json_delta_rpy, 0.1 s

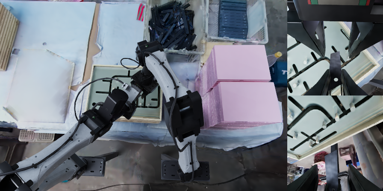R 322 -17 292, -36 27 -89, -62 -78 1, 42. L 288 11 309, 55 -40 -73, -58 -82 2, 17. Camera 103 -48 1006, 28 2 -96, 4 -100 -1

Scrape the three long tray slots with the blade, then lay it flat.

{"right": {"position": {"x": 0.7, "y": -9.1, "z": 0.7}, "rotation": {"roll": 0.5, "pitch": 0.3, "yaw": -1.4}}, "left": {"grip": 0.00}}
